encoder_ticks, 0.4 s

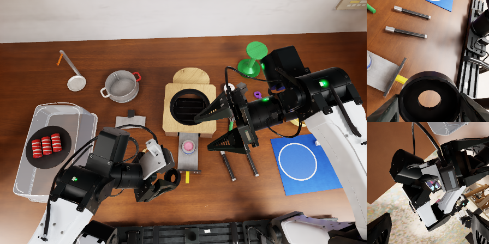R joints 15 86 90 -84 -70 49, 218 -28 347, -18 93 -33, -54 -37 -75, 74. L joints -20 57 43 -51 44 31, 152 61 187, 2 -77 -64, -90 -29 33, 51. Camera 67 26 796, 36 -1 -93, -4 -100 0
2216,3026,3070,1098,1253,2603,74,1818,2692,2543,1467,2554,2396,51

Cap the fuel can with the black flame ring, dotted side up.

2220,3011,3077,1107,1227,2602,74,1890,2605,2489,1591,2718,2156,10
